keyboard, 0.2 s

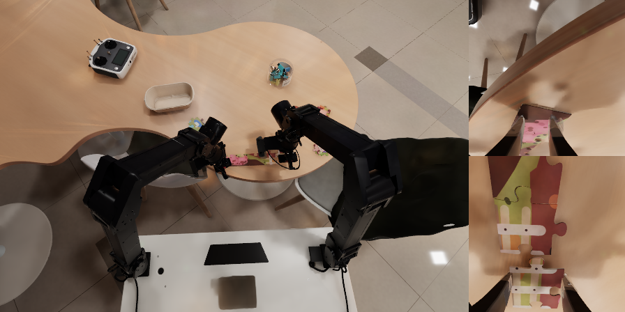R 166 780 339, 0 100 0, -5 0 100, 44. L -40 789 314, 32 94 12, -37 1 93, 23. Camera 805, -1 92 39, 100 1 0

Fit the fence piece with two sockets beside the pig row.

R> f2 s3 x5 L> x1
